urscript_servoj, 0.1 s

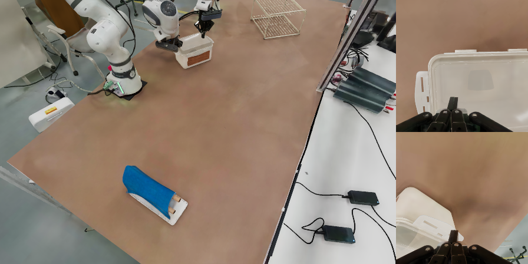R joints 11 -33 44 -170 72 123 71, 119 -224 131, -34 38 -86, -92 -34 21, 0. L joints -19 30 -52 -115 25 135 -51, 231 -46 144, -6 -11 -99, -52 -84 12, 0. Camera 853 -1156 873, -31 50 -81, 87 50 -2
servoj([0.2006, -0.5786, 0.7716, -2.9742, 1.2547, 2.1488, 1.2448]) # right
rq_move(255) # right
servoj([-0.3355, 0.5208, -0.9038, -2.0134, 0.4328, 2.3602, -0.8897]) # left
rq_move(255) # left

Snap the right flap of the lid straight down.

servoj([0.1719, -0.4651, 0.8097, -2.9666, 1.3065, 2.2365, 1.1678]) # right
servoj([-0.3423, 0.5356, -0.8941, -2.0160, 0.4406, 2.3714, -0.8936]) # left
